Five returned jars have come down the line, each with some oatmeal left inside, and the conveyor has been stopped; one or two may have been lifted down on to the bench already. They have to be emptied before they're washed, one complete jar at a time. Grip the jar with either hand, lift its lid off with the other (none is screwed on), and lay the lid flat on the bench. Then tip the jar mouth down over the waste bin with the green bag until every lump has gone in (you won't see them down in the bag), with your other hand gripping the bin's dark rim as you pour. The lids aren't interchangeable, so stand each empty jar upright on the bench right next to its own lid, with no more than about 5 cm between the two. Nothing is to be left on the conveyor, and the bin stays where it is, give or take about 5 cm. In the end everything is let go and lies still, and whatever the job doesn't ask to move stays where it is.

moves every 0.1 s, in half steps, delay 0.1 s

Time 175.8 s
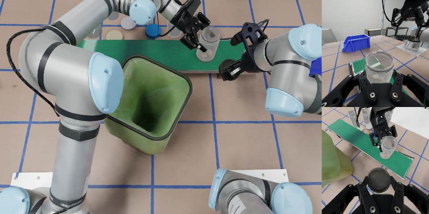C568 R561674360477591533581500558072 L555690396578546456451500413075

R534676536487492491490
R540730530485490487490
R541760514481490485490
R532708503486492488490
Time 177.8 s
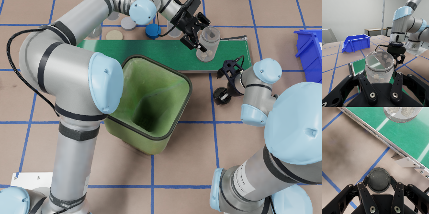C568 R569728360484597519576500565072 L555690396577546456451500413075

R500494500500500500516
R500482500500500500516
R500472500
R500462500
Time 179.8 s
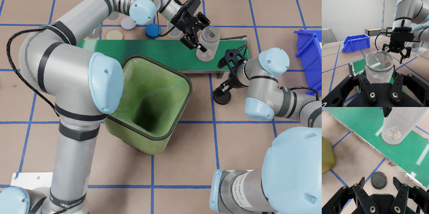C568 R563710363480595525576499565087 L555690396577546456451500413075

R371246489534494528500
R405314483524494522500
R389284457526492525500
R383270433527490528500
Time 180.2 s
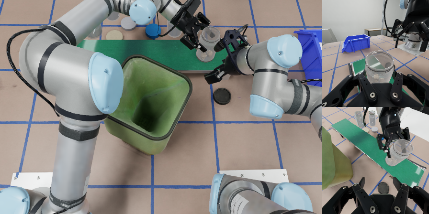C568 R549681364470588537575498566087 L555690396577546456451500413075

R405316441521492522500
R408322429520492524500
R428362435515492517500
R448402452511494512500
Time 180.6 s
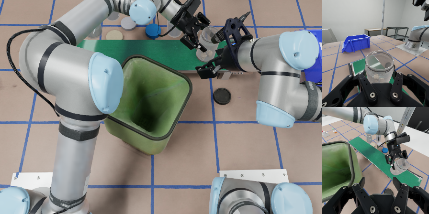C568 R537658357460581544573499568087 L555690396577546456451500413075

R467438467507496507500
R481466482
R490484490
R493492495
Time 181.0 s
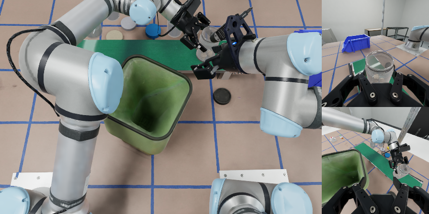C568 R533648353456577546572499570087 L555690396577546456451500413075

R497498498
hold
hold
hold
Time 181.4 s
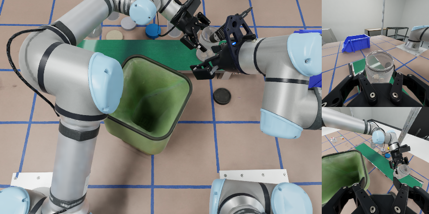C568 R532648352456577546571499570087 L555690396577546456451500413075

R480520498498488499500
R430558488497462498500
R383600472495436497500
R370610466495430497500
R395592469497442498500
R429564475498462499500
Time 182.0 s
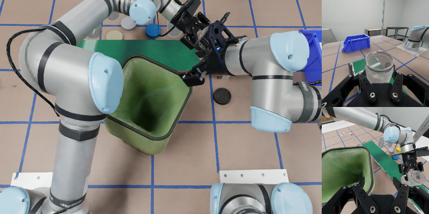C568 R521656350448578535556500583087 L555690396577546456451500413075

R461538485500478500500
R481520492500490500500
R492512497
R497506498
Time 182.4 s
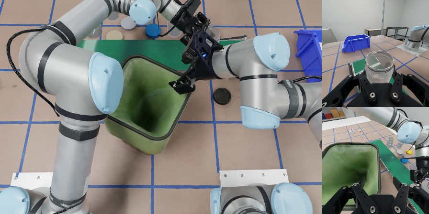C568 R515662348444578528545500589087 L555690396577546456451500413075

R498504499
hold
hold
hold
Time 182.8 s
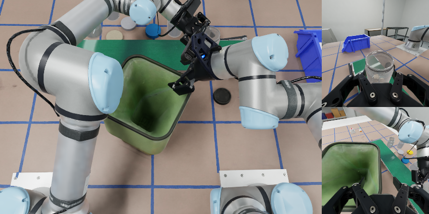C568 R514663348444578528545500590087 L555690396577546456451500413075

hold
R502498501500500500460
R502498501500500500460
R502498501500500500460
hold
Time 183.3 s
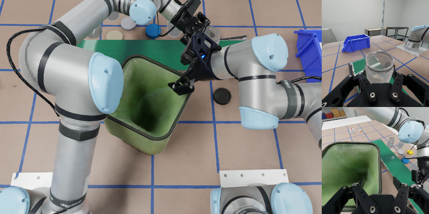C568 R514663348444578528545500589082 L555690396577546456451500413075

R502498501500500500460
R502498501500500500460
R500498500501500498460
R500498500500500500460
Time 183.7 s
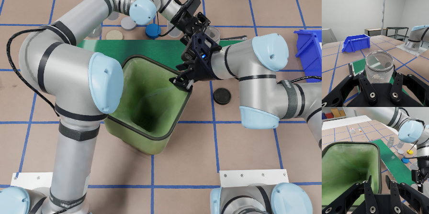C568 R514663348444578527545500589044 L555690396577546456451500413075

R500500500500500500460
R498500499500500500472
R498500499500500500487 L491490499
R498500499500500500492 L469460496498498499490
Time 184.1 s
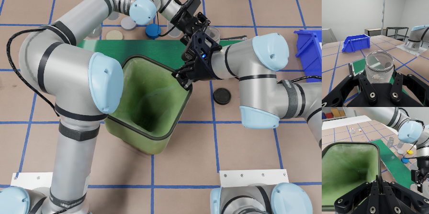C568 R514662348445578528545500589006 L555690396577546456451500413075

R498500499500500500494 L433416488497496498490
R500500500500500500494 L391360475495494494490
R500500500500500500494 L354308455494490491490
L376336458494492491490
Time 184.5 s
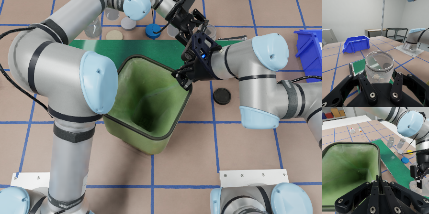C568 R514662348445578528545500589006 L548683395578545456452499412075

L355312436494490491490
L338294407494488488490
L369332419494490491490
L353314389494486488490
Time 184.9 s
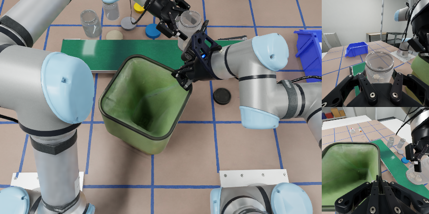C568 R514662348445578528545500589006 L530661388581541458455499411075

L351308360493484485490
L382348382496486488490
L379344358496484485490
L388350342496482485490
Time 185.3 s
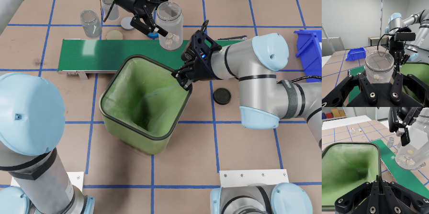C568 R514662348445578528545500589006 L513639374585536462460498408075

L394356327496482485490
L405370325496482485490
L427394342497484486490
L449424377498486489490
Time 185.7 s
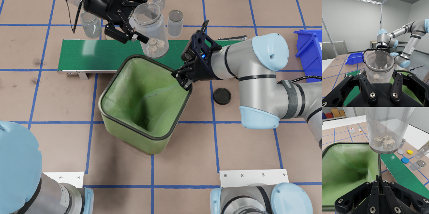C568 R514662348445578528545500589006 L500623355590530467466499406075

L469452418498490492490
L484472453499494494490
L493484475
L496492488
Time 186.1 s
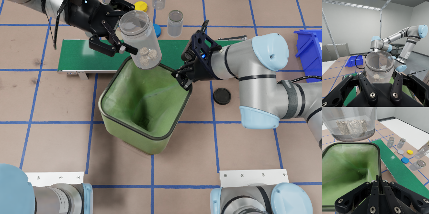C568 R514662348444578528545500589006 L495616343592526471470499405075

L499494494
L499496497
hold
hold
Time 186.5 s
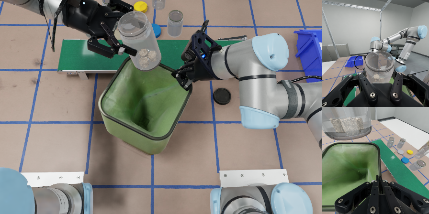C568 R514662348444578528545500589006 L495615342592526471470500405075

L504510491500504500490
L511536459498518499490
L521566417496536495490
L527590373492554490490
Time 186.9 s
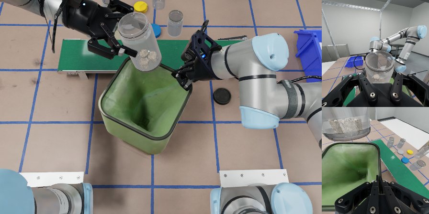C568 R514662348444578528545500589006 L495616341592525470469500405075

L525598345491564484490
L520590338489566480490
L513570363489554480490
L507546402493538485490
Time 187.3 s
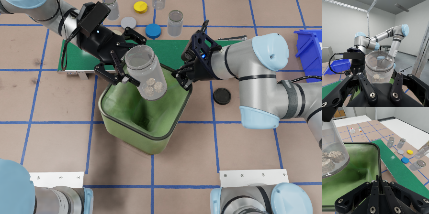C568 R514662348444578528545500589006 L498627324583520448447499415075

L502526441494524491490
L501514467496514495490
L501508484498508499490
L500504493
